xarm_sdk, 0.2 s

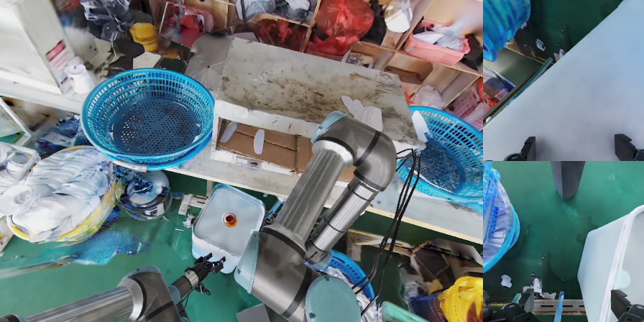R 293 -469 590, 0 -1 -100, 50 86 -1, 87. L 310 -210 379, 39 -83 -41, 53 56 -63, 88. Camera 62 -60 1703, 48 -29 -83, -33 -93 13
right.set_servo_cartesian([293.0, -469.5, 589.9, -179.7, 0.1, 149.8])
right.set_gripper_position(849)
left.set_servo_cartesian([310.2, -210.4, 379.4, -123.0, 41.2, -178.1])
left.set_gripper_position(850)

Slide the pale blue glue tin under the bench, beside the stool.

right.set_servo_cartesian([292.9, -469.3, 589.8, -179.7, 0.1, 149.8])
right.set_gripper_position(850)
left.set_servo_cartesian([312.9, -215.3, 380.4, -123.0, 41.2, -177.7])
